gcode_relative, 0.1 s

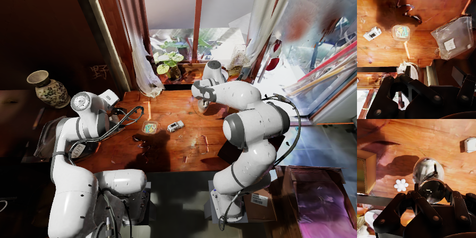R 579 -180 216, 17 2 -99, -17 99 -1, 55. L 347 333 392, 45 -1 -89, 2 100 0, 89. Camera -198 0 1203, 52 0 -85, -2 -100 -1

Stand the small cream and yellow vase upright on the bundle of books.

T1 G91 G1 X0.2 Y-0.4 Z0.1 A0.0 B0.0 C0.0 S14.4
